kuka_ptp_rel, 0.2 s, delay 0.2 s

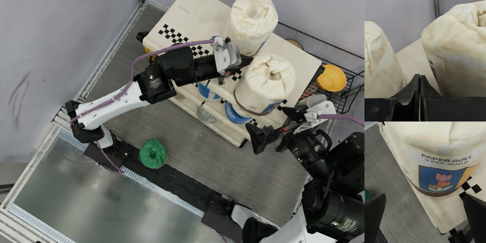R joints 6 88 137 -80 -41 -20, 277 -170 479, 57 74 -37, 79 -62 -3, 103. L joints -42 99 112 -6 9 10, 388 -62 495, 63 -76 12, -74 -64 -18, 0. Camera 70 -35 988, 19 10 -98, 47 -88 0

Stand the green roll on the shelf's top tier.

R: PTP_REL {A1 11.65, A2 -3.10, A3 -2.72, A4 -0.91, A5 12.72, A6 5.50}
R: GRIP(103.0)
L: PTP_REL {A1 1.06, A2 -6.44, A3 -4.61, A4 -6.10, A5 3.46, A6 -4.43}
